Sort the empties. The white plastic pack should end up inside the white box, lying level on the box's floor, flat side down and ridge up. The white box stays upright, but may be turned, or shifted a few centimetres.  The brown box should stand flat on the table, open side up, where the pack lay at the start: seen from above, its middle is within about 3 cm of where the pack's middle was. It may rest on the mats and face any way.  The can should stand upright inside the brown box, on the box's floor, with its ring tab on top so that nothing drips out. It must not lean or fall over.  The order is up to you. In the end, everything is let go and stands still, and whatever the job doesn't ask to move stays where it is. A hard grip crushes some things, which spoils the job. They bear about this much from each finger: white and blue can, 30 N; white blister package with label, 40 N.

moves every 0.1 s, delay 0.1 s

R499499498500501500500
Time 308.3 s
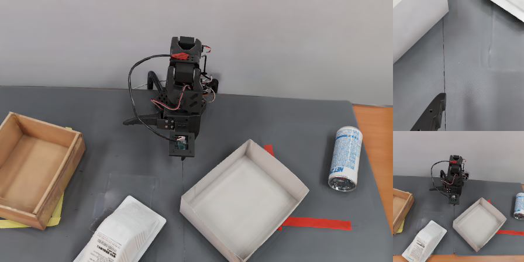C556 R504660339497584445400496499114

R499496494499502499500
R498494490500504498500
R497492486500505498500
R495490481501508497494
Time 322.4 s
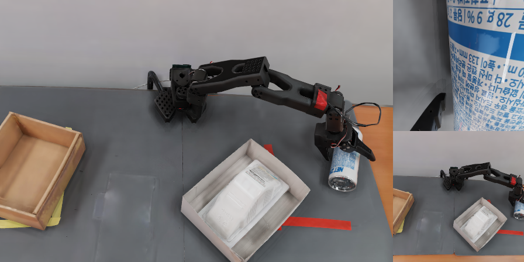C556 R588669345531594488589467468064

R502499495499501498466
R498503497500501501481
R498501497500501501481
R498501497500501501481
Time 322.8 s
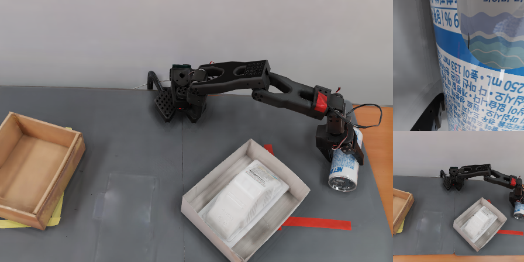C556 R590667344535593486587462469050

R497502497
R497502497
R498502497
R498502498
R498502498
R498502498
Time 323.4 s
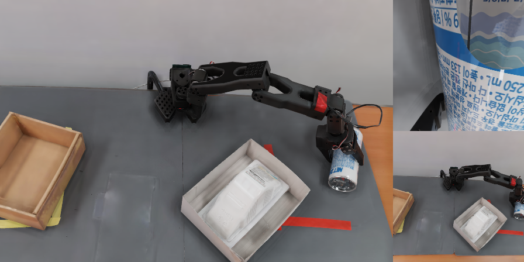C556 R590667344535593486587463468050

hold
hold
hold
hold
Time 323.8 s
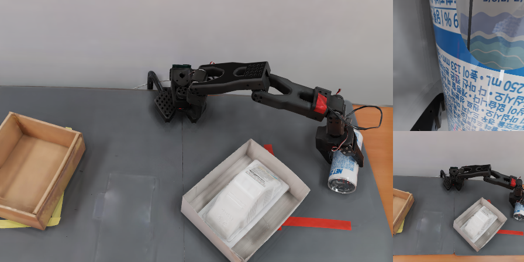C556 R590667343535593486587463468050

R498491501
R496483502
R484471499500500501490
R475458495499501501490
R462454492498501502490
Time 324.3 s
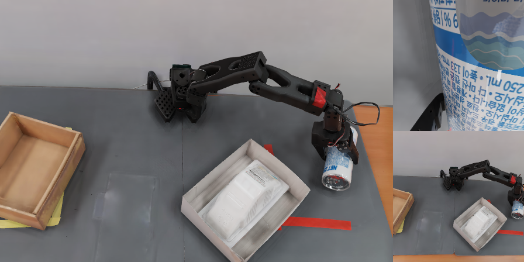C556 R583659342530594486588467466050

R452458492498501504490
R446461491498503504490
R445462490498505504490
R443469485499509504490
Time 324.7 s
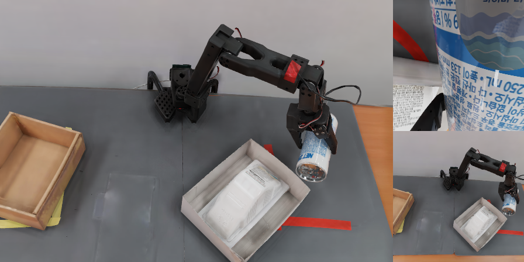C556 R560644338521596484589475463050

R442476481498512503490
R439486480498515503490
R438493479498518503490
R437499486499520503490
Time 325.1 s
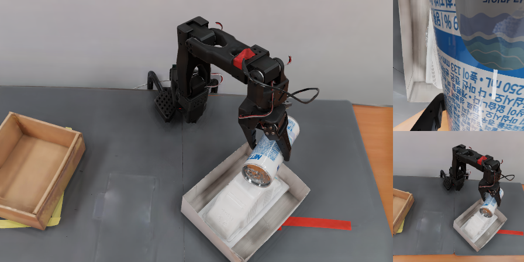C556 R535638328511597479581479445050

R435501492499521503490
R435504500499523503490
R436508507500525503490
R440514516499527502490
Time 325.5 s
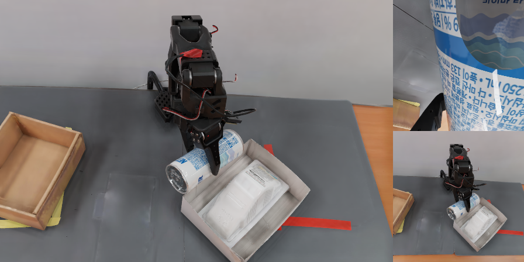C556 R507641328499598481559485421050

R442518521498528503490
R448522528498528503490
R454524532499529503490
R470528525499521502490
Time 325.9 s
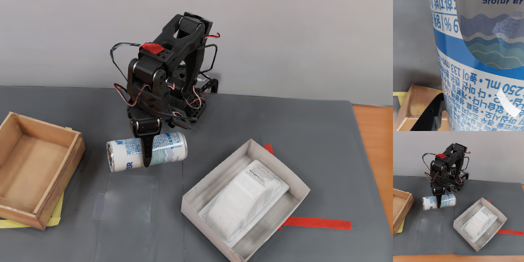C556 R485650340489598483522486403050

R482532518499514502490
R493531509499507501490
R499529503
R500522500
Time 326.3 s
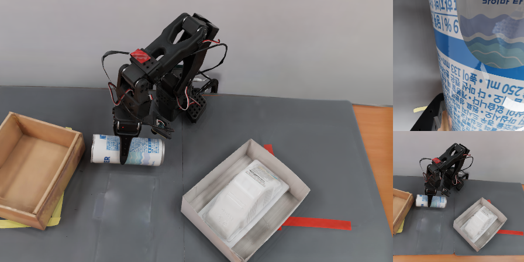C556 R480662344484597482509484402050

R501517500
R501509500
R503504501
R504503501
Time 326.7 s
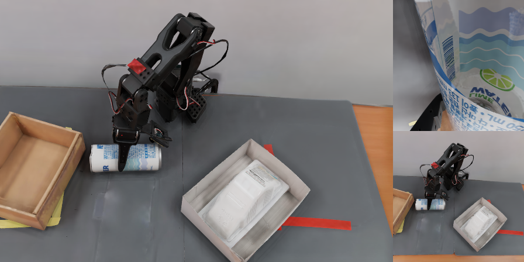C556 R479666343482597481509483402050

R504503501
R504503501
R504503502
R503503502
R502502501
R502502502
R502502501
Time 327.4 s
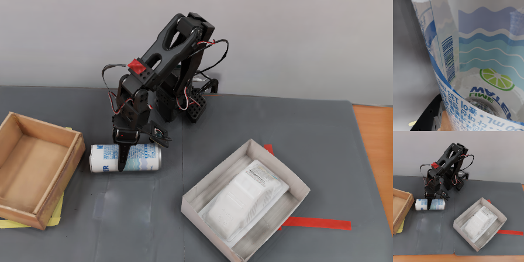C556 R479666343482597481509483402050

R502502501
R501501501
hold
hold
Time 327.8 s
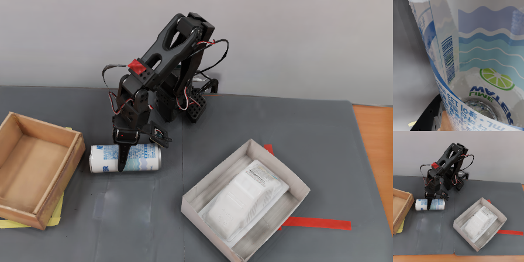C556 R478666343482596481509482402050

R501501500500500500518
R501501501500500500518
R499499499499500501515
R498498498
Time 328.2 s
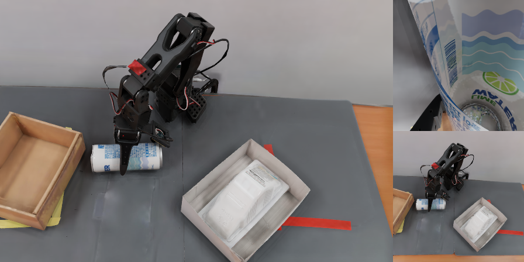C556 R479667344483597482509484402066

R497498498
R497498498
R499498498
R498492500499501501500
R497486502
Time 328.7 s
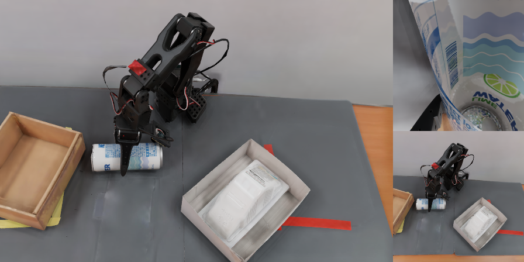C556 R480667345486598485508486401067

R495469499498504501500
R491453495496507502500
R482460487492522502494
R477475483491536499494
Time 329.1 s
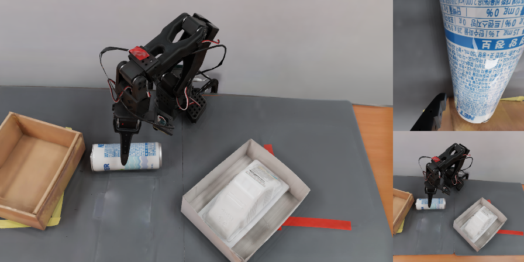C556 R478655344485598484493483402066

R478485484492539496491
R478488484492539496494
R478490484493539495491
R478491484493538495494
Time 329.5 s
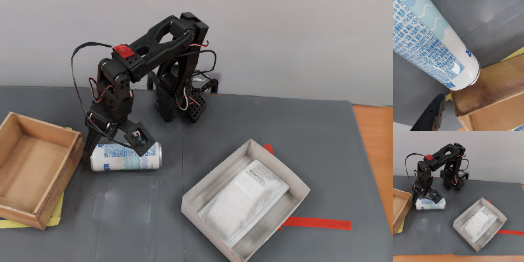C556 R470651338486598485437479425055

R478491484493538496491
R478490485492539496494
R477489485492539496491
R477490485493538496494
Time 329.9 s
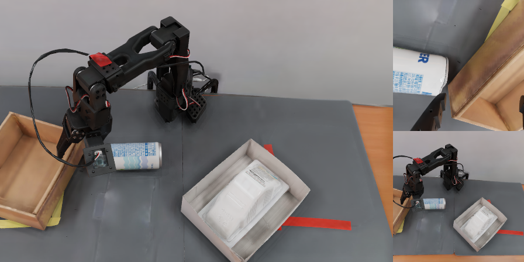C556 R462649333486598485405482474045

R478490486493536497492
R480491488493534497495
R485492492495523499500
R490493496496513501500
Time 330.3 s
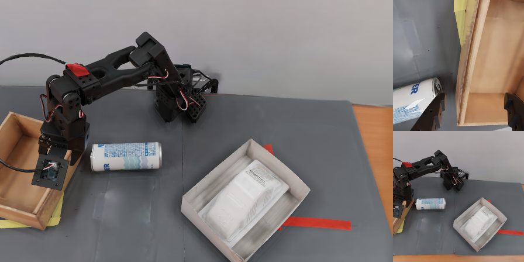C556 R455648328486598486403489520038

R494494499497506502500
R496494500498502502500
R497494500
R497495500
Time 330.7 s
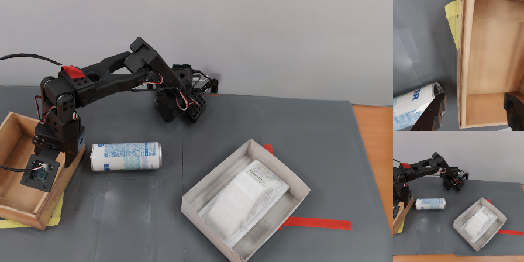C556 R455647328486598485404489524038

R497495500
R497494499498501502500
R498496499
R499498500
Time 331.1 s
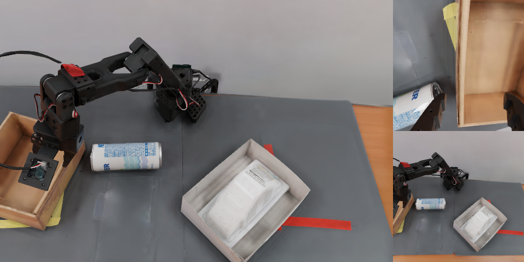C556 R454646327484597484404488525038

hold
hold
R499507501502501498500
R500517502505501494500
R500528503507501491500
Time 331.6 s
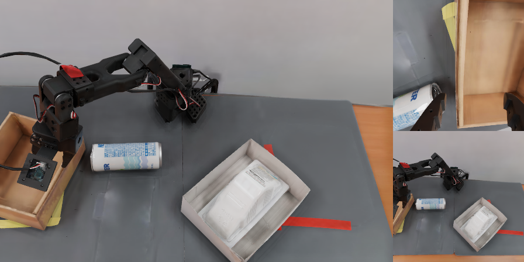C556 R454649328488598488404491525038

R500534503508501491500
R500529502506501493500
R500522501504500495500
R496510500501501499462
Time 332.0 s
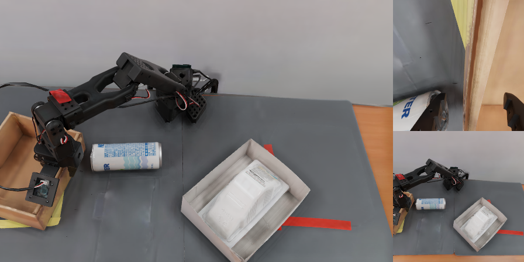C556 R455661329500600498403500526038

R494503500499502501462
R494499499499501502475
R499501498500500500492
R499500498500500501492
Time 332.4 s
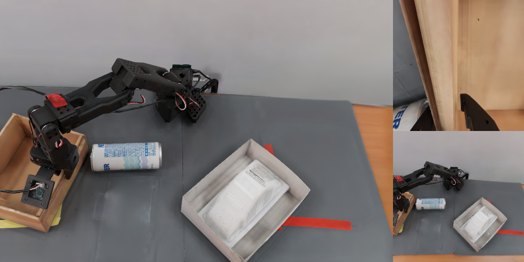C556 R453661329499600497404499527009

R499500499500500500492
hold
hold
hold
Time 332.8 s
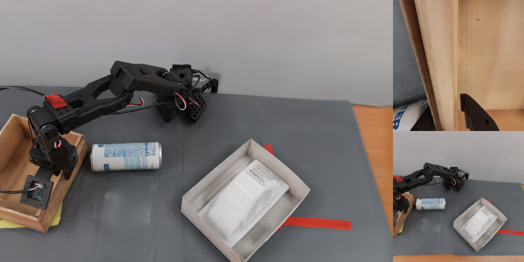C556 R453661329499600497404499528009

R496492498497500504492
R491484496494501508492
R494471483489497513492
R496459469483494519492
R519471458487486513492
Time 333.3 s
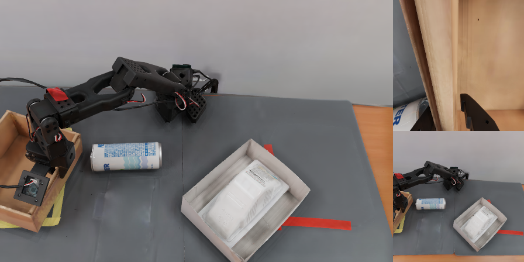C556 R450654325487598487404491527009

R542485450493478506492
R556497456499476500492
R560501464501477498492
R564505475505477497492
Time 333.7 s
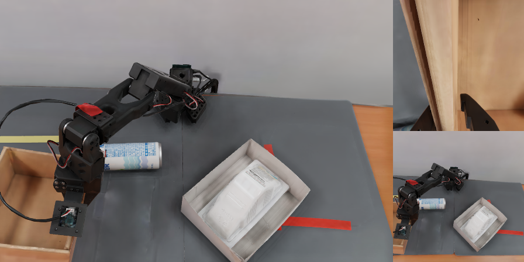C556 R470651307488597477401487497009

R567509483508476497492
R554517495512481496492
R540523503513487497492
R522523506512493498492
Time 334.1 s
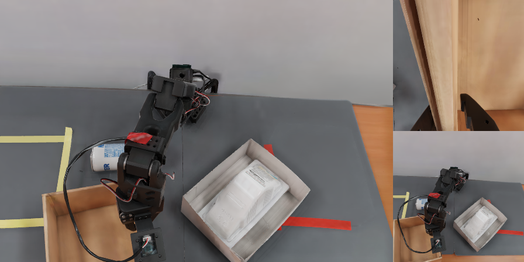C556 R491656303498599488405494470009

R510521506510496498492
R503510503504499499492
R502502500
R502500500
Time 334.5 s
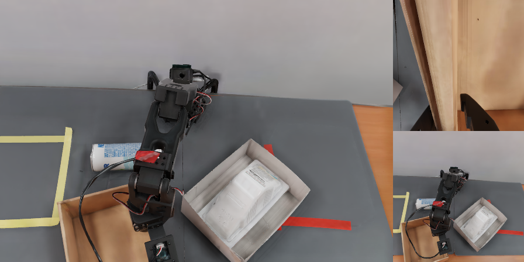C556 R493661305500600497405498468009

R502500500
R502500500
R502500500
hold
hold
R501500500500500500522
R502500500500499500522
R501500500500500500518
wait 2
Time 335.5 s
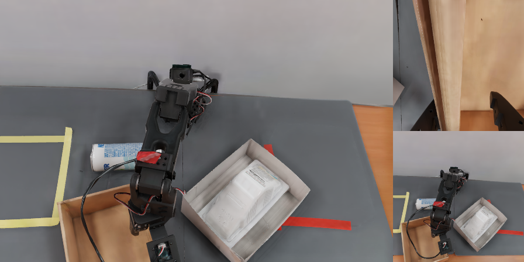C556 R494662305500600497406499467029

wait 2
R501492501499499500500
R503484501497499500500
R499467503491504501500
R495452506485509502500
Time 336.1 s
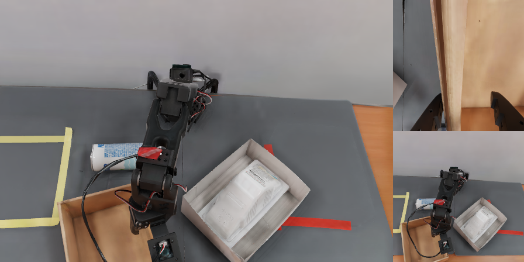C556 R494656305499600492405496468029

R485465516491524500500
R477485525499535496500
R473496529503539495500
R476496528503539495500
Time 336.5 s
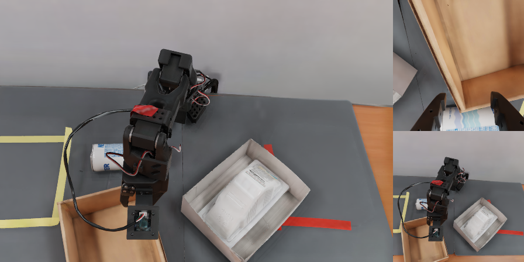C556 R487647313496599486401498510029

R479499528503539495508
R480500528502540496508
R481501527502540496515
R482501526501539496511
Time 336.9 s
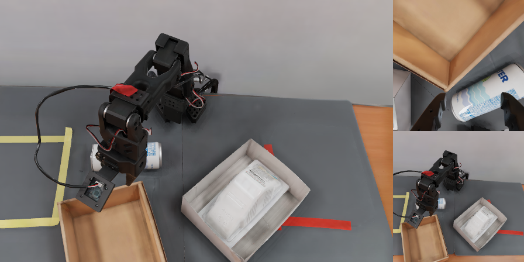C556 R480647324497600493423502564040

R484502525501539497518
R485503524500539497512
R487503522500536498518
R489503521500534498512
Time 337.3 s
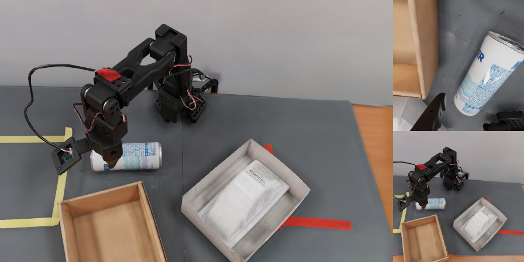C556 R475649334499600497468503595060

R492502515500525499512
R495501510500515500506
R497500504499508500500
R497499502499503501500
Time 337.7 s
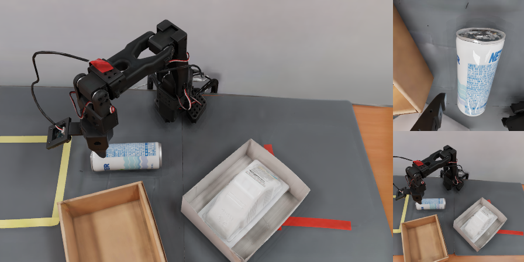C556 R473650338500600498493502600072

R498499501
R498499501
R498499501
R498498501
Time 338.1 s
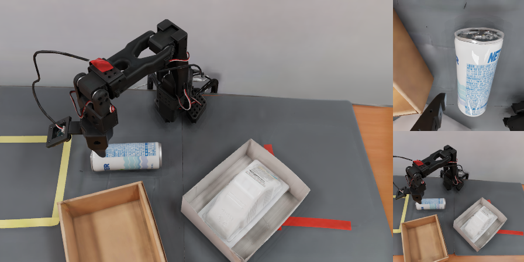C556 R473650338500600498493502600072

R498499500
hold
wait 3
R500505500503500497500
R500511500506500495500
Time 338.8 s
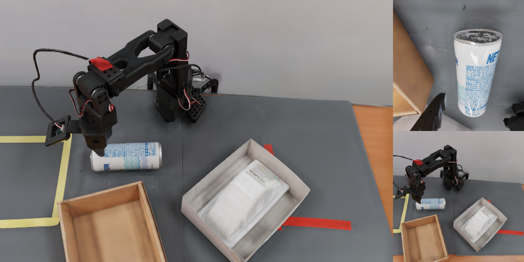C556 R473650338499600497494503600072

R500523500510500490500
R500532500514499487500
R500534500510499490500
R501531501505500495500
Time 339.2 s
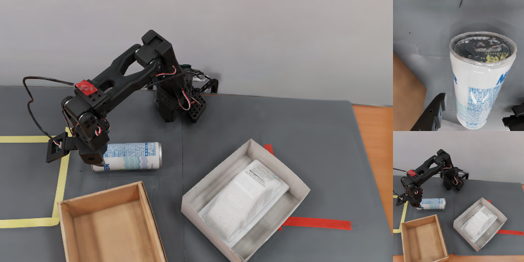C556 R472660338512599511493490599072

R501525501502500498500
R503521503503500497500
R502512505502501498460
R502505507502502498460
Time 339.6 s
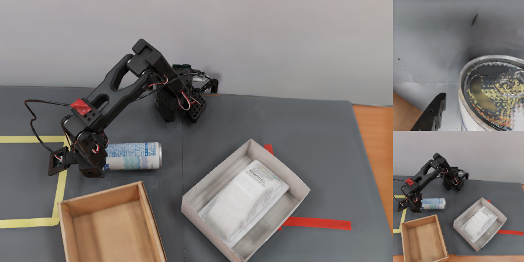C556 R471667337513599510494490599061

R502502505502501498469
R503503500501499499480
R502503500501499499480
R502503500501499499480
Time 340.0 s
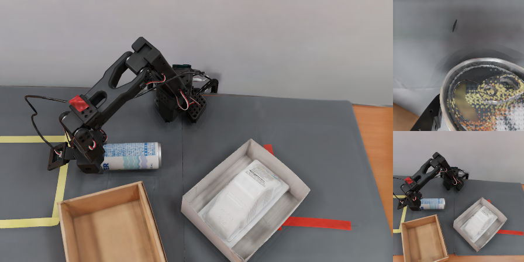C556 R471667339513599510498490599051

R503502500
R503503500
R502503500
R502502501
R502502500
R502502500
R502502500
R501492500499499501490
R501483500497499503490
R500460498492498508490
R496441495487497513490
R495437487480489520490
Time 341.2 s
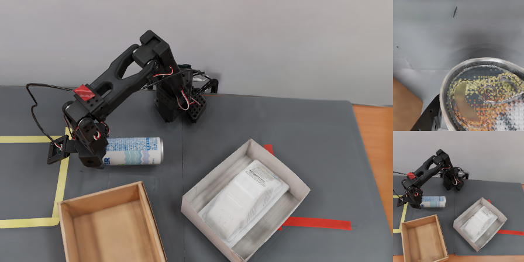C556 R472656339507600504495496600051

R495440479475482525490
R497447476474479527490
R499454476476479527490
R501459473476478528490
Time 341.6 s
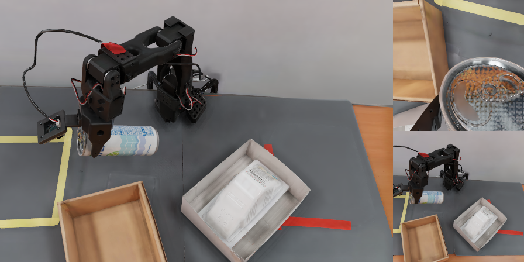C556 R470637329476592469463521591051

R503462472476478528490
R507469470477478527490
R509473467478478528490
R514479466479479527490
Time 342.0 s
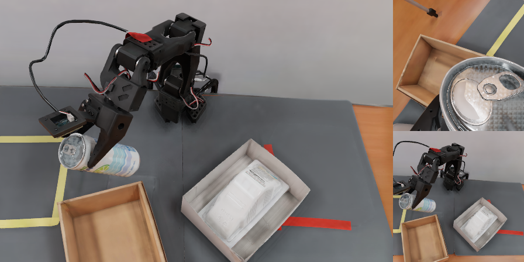C556 R471625314461562432426523564051

R517484466480481525490
R519488467481482523490
R520491468481484522490
R515510477487489515490
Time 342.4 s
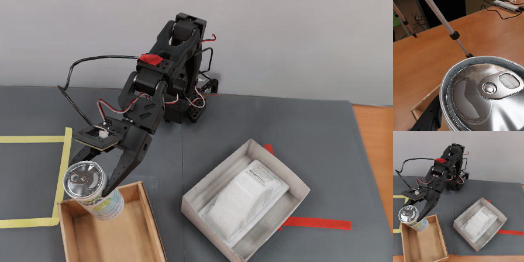C556 R478619299467522408407507536050

R510528486493494509490
R504538495498498504490
R501542500
R499533501
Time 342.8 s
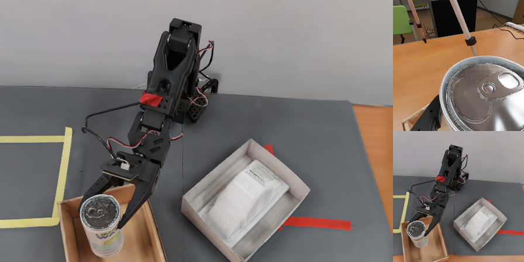C556 R481634295471514406405502530050

R500521501
R499506500
hold
R498495500
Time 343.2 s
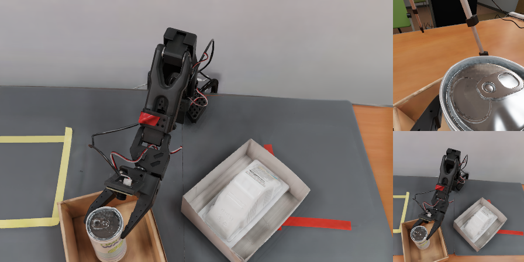C556 R481640295471516406405503530050

R498496500
R498496500
R499496499
R499498500
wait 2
R499500500
R500502500499500500490
R500505500498500500490
R500505500
R500508500499500500490
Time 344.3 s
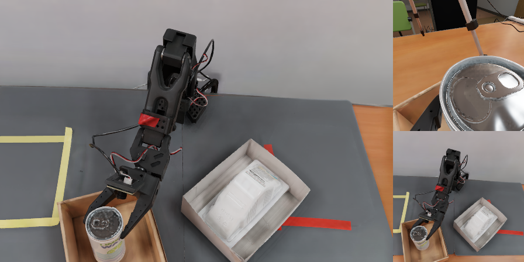C556 R481640295470513405405502530050

R500508500
R500509501
R500508501
R500509501
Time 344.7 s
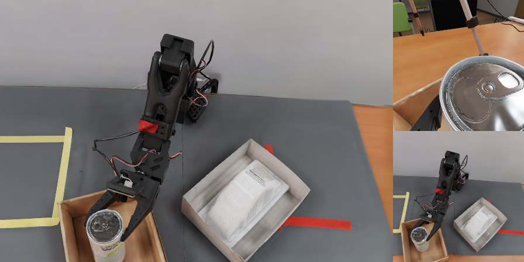C556 R481642295470510405405502530050

R500511501
R500513501
R500500500500500500490
R500500500
